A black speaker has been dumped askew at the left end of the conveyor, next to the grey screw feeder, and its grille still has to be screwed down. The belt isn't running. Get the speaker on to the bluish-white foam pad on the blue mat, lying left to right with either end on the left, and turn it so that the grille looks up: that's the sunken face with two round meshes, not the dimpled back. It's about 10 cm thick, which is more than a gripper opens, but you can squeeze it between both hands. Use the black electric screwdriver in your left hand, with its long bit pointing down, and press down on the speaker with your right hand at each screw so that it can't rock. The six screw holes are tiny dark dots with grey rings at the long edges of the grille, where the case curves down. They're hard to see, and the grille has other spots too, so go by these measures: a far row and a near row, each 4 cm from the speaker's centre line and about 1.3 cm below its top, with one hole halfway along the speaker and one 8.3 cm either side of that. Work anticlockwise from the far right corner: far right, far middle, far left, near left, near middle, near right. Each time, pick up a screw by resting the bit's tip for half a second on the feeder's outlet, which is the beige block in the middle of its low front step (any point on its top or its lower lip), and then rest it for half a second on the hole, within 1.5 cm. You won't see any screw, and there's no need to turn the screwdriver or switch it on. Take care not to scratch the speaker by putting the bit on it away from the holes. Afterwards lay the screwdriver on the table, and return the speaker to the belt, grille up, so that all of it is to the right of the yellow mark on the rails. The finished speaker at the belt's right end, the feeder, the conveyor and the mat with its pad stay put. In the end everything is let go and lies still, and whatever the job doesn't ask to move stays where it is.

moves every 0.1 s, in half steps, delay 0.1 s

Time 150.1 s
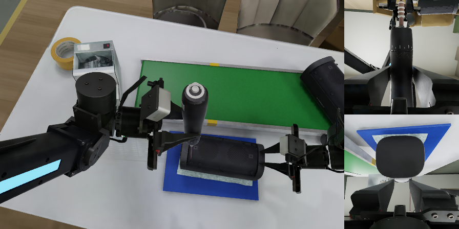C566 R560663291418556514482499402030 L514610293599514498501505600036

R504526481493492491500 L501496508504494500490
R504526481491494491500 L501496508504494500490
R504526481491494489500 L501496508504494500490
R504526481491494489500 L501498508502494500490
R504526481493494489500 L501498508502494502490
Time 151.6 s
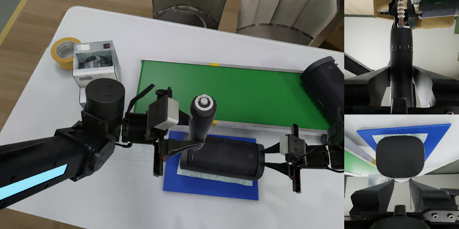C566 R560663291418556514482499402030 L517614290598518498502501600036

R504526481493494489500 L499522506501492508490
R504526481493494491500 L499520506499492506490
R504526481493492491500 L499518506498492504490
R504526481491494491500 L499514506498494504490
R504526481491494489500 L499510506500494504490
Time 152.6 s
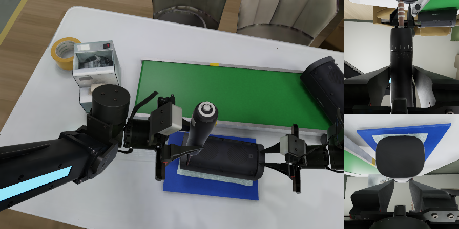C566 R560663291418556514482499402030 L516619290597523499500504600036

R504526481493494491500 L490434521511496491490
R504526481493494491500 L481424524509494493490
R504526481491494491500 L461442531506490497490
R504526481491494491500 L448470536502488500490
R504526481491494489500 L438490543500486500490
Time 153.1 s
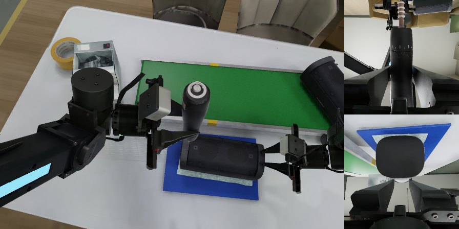C566 R560663291418556514482498402030 L512607294598517502498499600036

R504526481493494489500 L438494543502486500490
R504526481493494489500 L440492541504486498490
R504526481493494489500 L440494539504488498490
R504526481493492491500 L438494539504488498490
R504526481493492491500 L438496539502488500490
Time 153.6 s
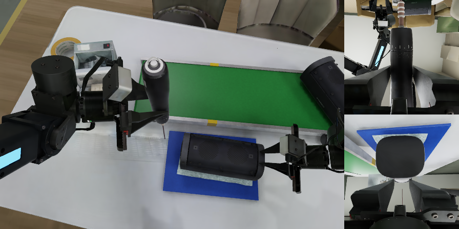C566 R560663291418556514482499402030 L496606304598516513487500599036

R504526481491494489500 L440498539502488500490
R504526481493494489500 L440500539502488500490
R504526481493494489500 L438500539502488500490
R504526481493494489500 L438500539502488500490
R504526481493494489500 L440498537502488498490
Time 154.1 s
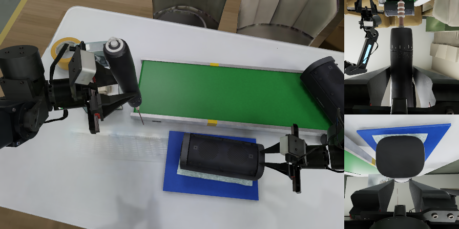C566 R560663291418556514482499402030 L481606314596515523477499597036

R504526481493494489500 L440500535500488498490
R504526481493494491500 L440498537500488498490
R504526481491492491500 L440498537500488498490
R504526481491494491500 L440498537500490498490
R504526481491494489500 L440498537500490498490
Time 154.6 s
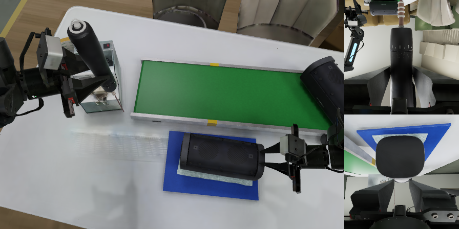C566 R560663291418555514482498402030 L466605324593514533466500594036

R504526481493494489500 L442498539500490498490
R504526481493494489500 L446500540500490498490
R504526481493494489500 L449500546500492498490
R504526481493494489500 L451498550500492498490
R504526481493494489500 L457500549498492498490
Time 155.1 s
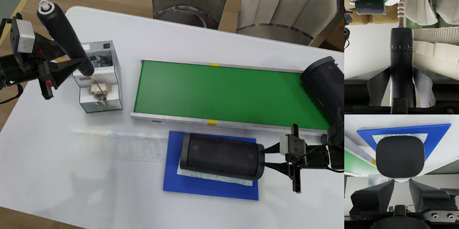C566 R560663291418556514482499402030 L453605335590512541459499591036

R504526481493494491500 L467500542498494498490
R504526481493494491500 L474500535
R504526481491494491500 L481504528498496500490
R504526481491494491500 L489510523496496500490
R504526481491494491500 L492512521496496502490
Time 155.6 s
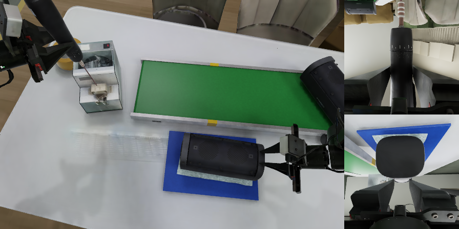C566 R560663291418556514482498402030 L446606344589512545455499589036

R504526481493494489500 L494510519496494502490
R504526481493494489500 L495508513498494502490
R504526481493494489500 L499510510498496504490
R504526481493494491500 L505514509498496504490
R504526481493494491500 L507518509497496506490
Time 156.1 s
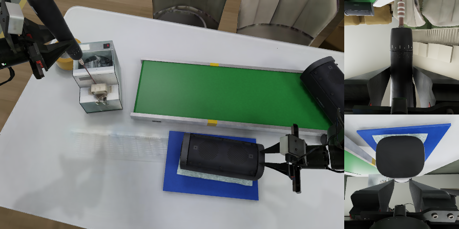C566 R560663291418556514482499402030 L445607346588513546454500589036

R504526481491494491500 L509518507499496506490
R504526481491494491500 L505512506
R504526481491494489500 L500506504
R504526481493494489500 L500506502
R504526481493494489500 L500506502
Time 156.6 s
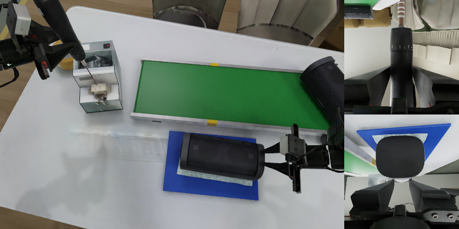C566 R560663291418555514482498402030 L446609347587515546453500588036

R504526481493494489500 L498504502
R504526481493494489500 L498504502
R504526481493492491500 L498504502
R504526481493492491500 L498504504
R504526481491494491500 L500504504
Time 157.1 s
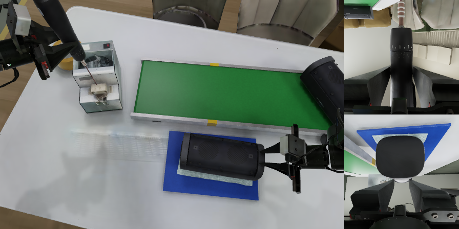C566 R560663291418556514482498402030 L446609347587515546453499588036

R504526481493494489500 L500504502
R504526481493494489500
R504526481493494489500
R504526481491494489500
R504526481493494489500
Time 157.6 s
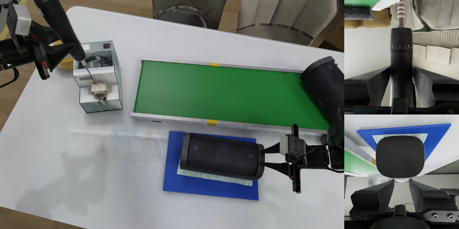C566 R560663291418556514482499402030 L446609347587516547453499588036

R504526481493494489500
R504526481493494491500
R504526481491492491500
R504526481491494491500
R504526481491494489500
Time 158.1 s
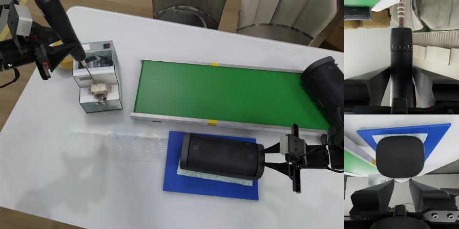C566 R560663291418555514482498402030 L446610347587516547452499588036

R504526481493494489500
R504526481493494489500
R504526481493494489500 L504510502498500502490
R504526481493494489500 L509522505498498504490
R504526481493494489500 L509530505496498504490
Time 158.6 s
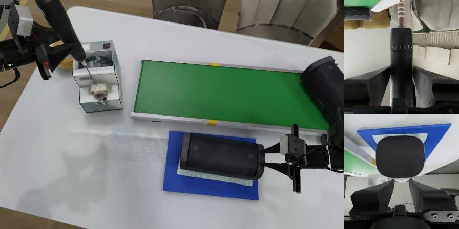C566 R560663291418556514482499402030 L446611348586517547452499588036

R504526481493494489500 L504532504494496503490
R504526481493492491500 L498524502494496503490
R504526481493492491500 L498518502494496501490
R504526481491494491500 L496520500494496501490
R504526481491494489500 L496522502492496501490
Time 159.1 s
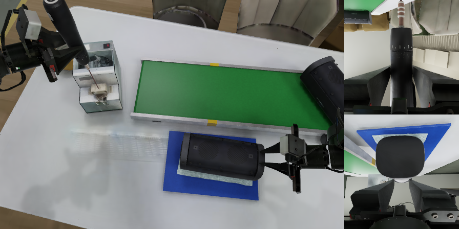C566 R560663291418555514482498402030 L447614348586519548451500587036

R504526481491494489500 L496524500492496503490
R504526481493494489500 L496528500490496503490
R504526481493494489500 L496524500492496503490
R504526481493494489500 L496522502492496501490
R504526481493494491500 L494502501498498500490
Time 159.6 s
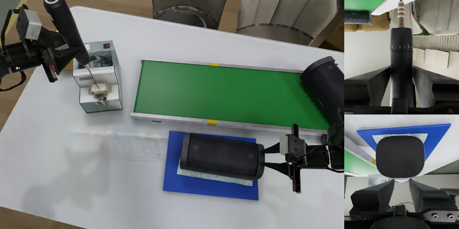C566 R560663291418556514482499402030 L447614348586519548451500587036

R504526481493494491500 L494484499504502498490
R504526481493494491500 L506468481
R504526481491494491500 L522450461502506496490
R504526481491494491500 L541450453502510496490
R504526481491494489500 L557464453502514496490
R504526481493494489500 L567486454498514496490
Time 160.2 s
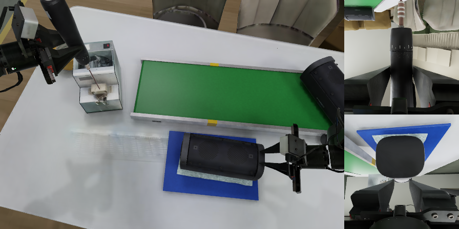C566 R560663291418555514482498402030 L452608342587518546453500588036

R504526481493494489500 L568492458498514496490
R504526481493494489500 L564490461500514496490
R504526481493494489500 L564490463500512498490
R504526481493492491500 L564490463500512498490
R504526481493492491500 L564490464502510498490
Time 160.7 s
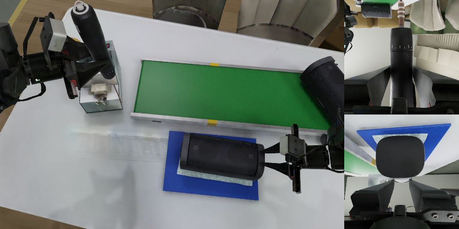C566 R560663291418556514482499402030 L468607332592517535464504593036

R504526481491494491500 L562492465502510498490
R504526481491494489500 L563492467500510498490
R504526481491494489500 L563492467500510498490
R504526481493494489500 L563492467500510498490
R504526481493494489500 L561492469502508498490
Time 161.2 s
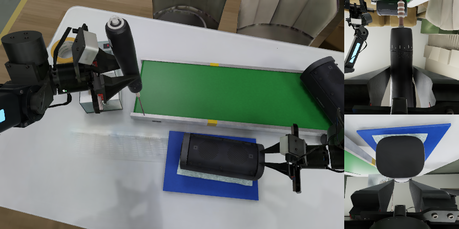C566 R560663291418555514482498402030 L484606322596516525474506596036

R504526481493494489500 L561492469502508498490
R504526481493494489500 L563492469502508498490
R504526481493494491500 L563492469502508498490
R504526481493492491500 L563490471502508498490
R504526481491494491500 L563490471502508498490
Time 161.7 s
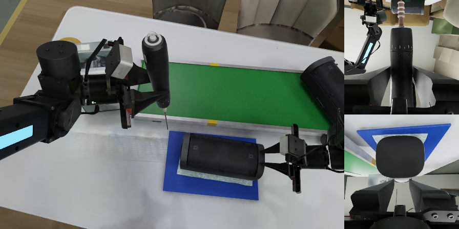C566 R560663291418556514482499402030 L498606314598514516483508598036

R504526481491494489500 L563490471502508496490
R504526481491494489500 L563492471502506496490
R504526481493494489500 L561494473502506498490
R504526481493494489500 L563496473500506498490
R504526481493494489500 L564496475500506498490
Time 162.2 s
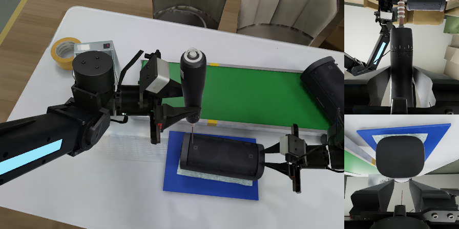C566 R560663291418556514482499402030 L515605303599512504494510599036

R504526481493494491500 L566492476502506496490
R504526481493494491500 L539490492
R504526481493494491500 L534490494506500495490
R504526481491494491500 L536492494506500497490
R504526481491494491500 L541492491504500498490
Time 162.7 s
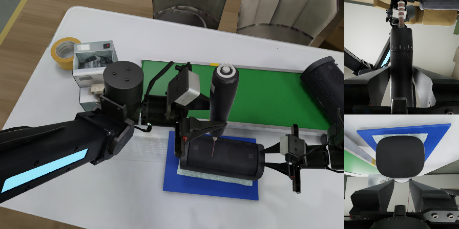C566 R560663291418556514482499402030 L527606297599511497502512599036

R504526481491494489500 L528492497
R504526481493494489500 L516498502506496499490
R504526481493494489500 L515502504510496499490
R504526481493494489500 L516504502510496501490
R504526481493494491500 L516504500510498501490
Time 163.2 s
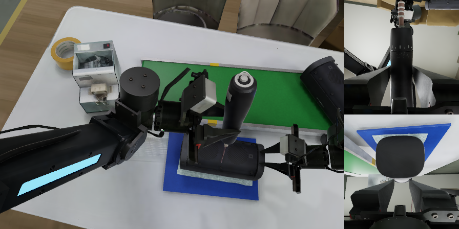C566 R560663291418556514482499402030 L532607293599511493505512599036

R504526481493492491500 L511504505510496501490
R504526481493494491500 L509506505510496501490
R504526481491494489500 L509506505510496501490
R504526481491494489500 L508508503510496501490
R504526481493494489500 L505504506508496501490
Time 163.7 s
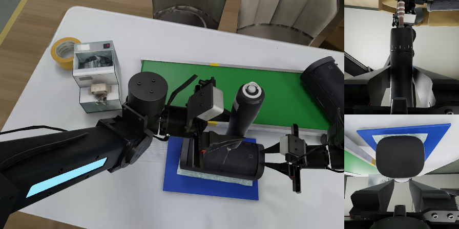C566 R560663291418555514482498402030 L535609291599513492507508599036

R504526481493494489500 L503502510506494501490
R504526481493494489500 L501498512506494499490
R504526481493492491500 L501496512506494499490
R504526481493492491500 L501496510506496499490
R504526481491494489500 L501496510506496499490
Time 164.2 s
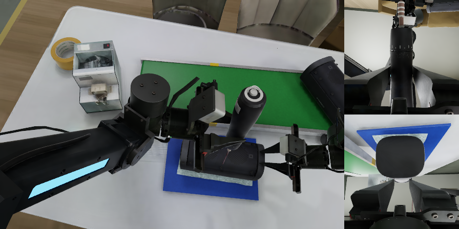C566 R560663291418555514482498402030 L535610290599514492507507600036

R504526481491494489500 L501496510506496499490
R504526481493494489500 L501494510506496497490
R504526481493494489500 L501494510506496497490
R504526481493494489500 L501494510506496497490
R504526481493494489500 L501494510504496500490
